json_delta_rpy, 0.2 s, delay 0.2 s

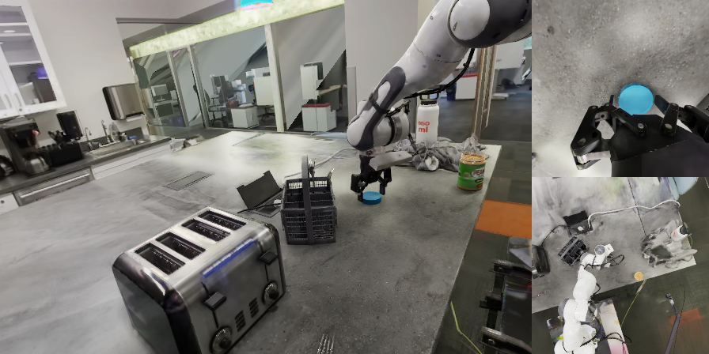R 577 -352 11, 0 0 -100, 52 85 0, 88. Camera 228 579 504, 62 -70 -36, -77 -62 -14

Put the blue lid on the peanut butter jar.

{"arm": {"position": {"x": 0.3, "y": -0.1, "z": 0.4}}}
